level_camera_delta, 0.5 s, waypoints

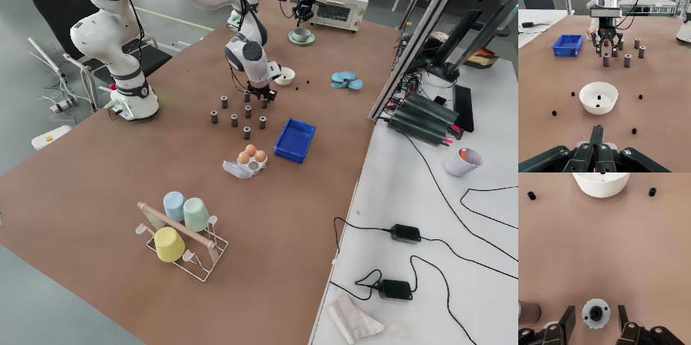R 69 719 949, 20 87 45, 91 0 -41, 50. L 254 568 1425, -32 50 -81, -93 0 37, 0. Camera 769, 5 82 58, 100 -6 0

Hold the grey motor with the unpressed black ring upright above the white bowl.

R500503500501500500500 L500500500500500500501
